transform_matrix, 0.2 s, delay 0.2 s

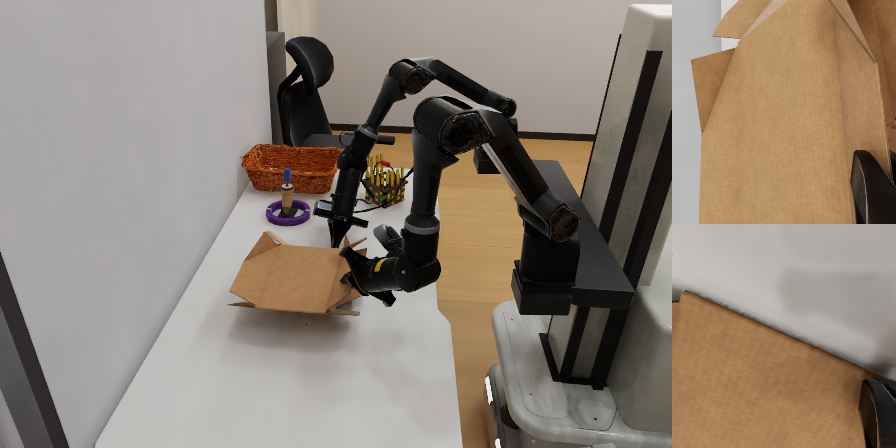R 406 -11 19, 14 62 -78, -92 -22 -34, 0. L 349 272 115, 59 -60 -54, -64 5 -76, 3. Camera 276 1183 758, 9 -87 -49, -99 -11 0
right matrix: 0.377 -0.915 0.141 0.406 -0.758 -0.217 0.616 -0.011 -0.533 -0.339 -0.775 0.019; gripper: 0.000
left matrix: -0.482 -0.643 0.595 0.349 -0.800 0.046 -0.599 0.272 0.358 -0.764 -0.537 0.115; gripper: 0.003

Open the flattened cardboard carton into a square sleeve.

right matrix: 0.381 -0.914 0.139 0.406 -0.755 -0.221 0.617 -0.011 -0.533 -0.341 -0.774 0.019
left matrix: -0.489 -0.638 0.595 0.347 -0.791 0.037 -0.610 0.237 0.367 -0.769 -0.523 0.145; gripper: 0.000
